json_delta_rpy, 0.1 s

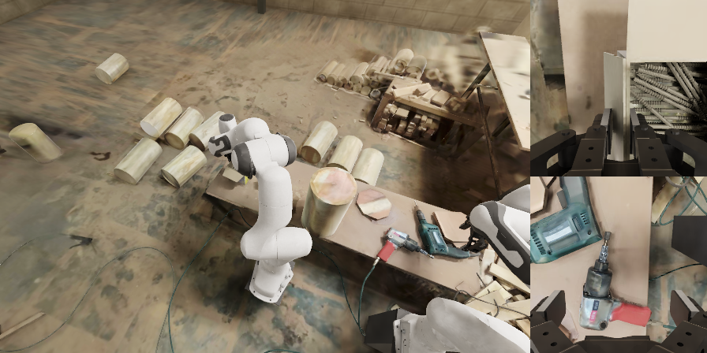R 325 -320 299, -2 1 -100, -100 -1 2, 85. L 432 778 105, -1 5 -100, -2 -100 -5, 13. Camera -280 228 1181, 52 24 -82, 41 -91 -1

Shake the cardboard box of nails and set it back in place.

{"left": {"position": {"x": 0.5, "y": 0.1, "z": -2.3}, "grip": 0.00}}
